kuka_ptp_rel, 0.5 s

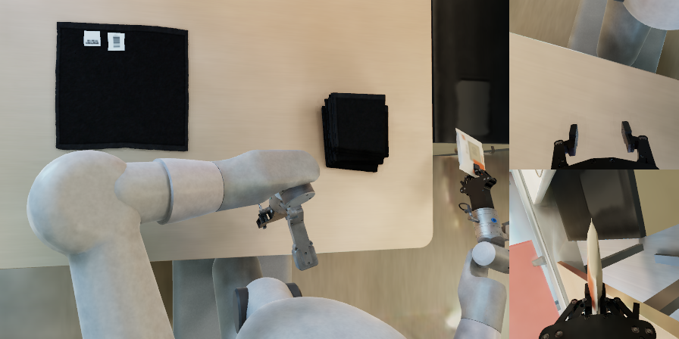R joints -37 29 36 -89 136 14 -14, 324 -606 177, 84 -26 -48, -43 22 -88, 8. L joints -83 14 116 -97 -17 2 -60, 205 -29 177, -39 -13 -91, -32 95 0, 55. Camera 308 190 1017, 2 -20 -98, -1 -98 20

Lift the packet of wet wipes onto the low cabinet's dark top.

R: PTP_REL {A1 33.60, A2 3.76, A3 -12.23, A4 26.03, A5 -10.16, A6 -9.36, A7 -5.76}
R: GRIP(0.0)
L: GRIP(53.5)
